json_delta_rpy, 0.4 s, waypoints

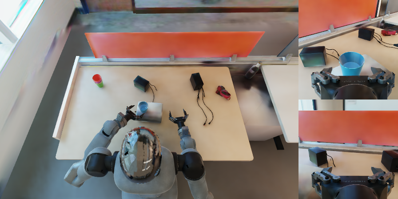R 427 -216 193, 96 16 -24, 16 -99 1, 102. L 423 69 209, 67 -57 -47, -65 -76 0, 102. Camera -87 -39 1366, 46 3 -89, 1 -100 -2

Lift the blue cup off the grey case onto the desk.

{"left": {"position": {"x": 35.7, "y": -30.9, "z": -28.4}, "rotation": {"roll": 0.1, "pitch": 0.3, "yaw": -0.1}}}
